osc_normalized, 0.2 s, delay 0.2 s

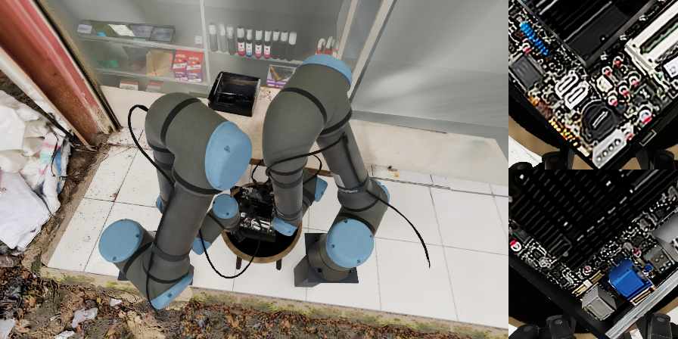R 266 -155 -126, 2 -3 -100, 82 57 0, 58. L 126 29 -123, 3 -5 -100, -82 -57 0, 59. Camera -173 -46 968, 47 0 -89, 1 -100 1

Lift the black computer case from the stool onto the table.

[-0.049, -0.023, 0.003, -0.040, -0.029, -0.123, -0.32, 0.055, 0.036, -0.001, -0.008, 0.001, -0.127, -0.32]
